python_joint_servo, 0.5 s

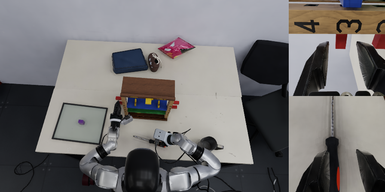R joints -35 -63 30 -42 43 56 29, 208 -68 55, 20 62 -76, 97 -24 6, 36. L joints -28 46 -37 -27 54 50 -10, 369 142 137, 100 -6 -1, -1 -2 -100, 35. Camera -18 10 1096, 42 -1 -91, 3 -100 2
right.servo_j([-0.617, -1.099, 0.518, -0.740, 0.758, 0.982, 0.504])
right.gripper.move(0.036)
left.servo_j([-0.485, 0.799, -0.653, -0.466, 0.939, 0.872, -0.172])
left.gripper.move(0.035)

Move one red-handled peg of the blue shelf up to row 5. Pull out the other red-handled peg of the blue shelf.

right.servo_j([-0.656, -1.087, 0.647, -0.708, 0.491, 1.027, 0.271])
left.servo_j([-0.486, 0.788, -0.670, -0.468, 0.965, 0.885, -0.176])
left.gripper.move(0.034)
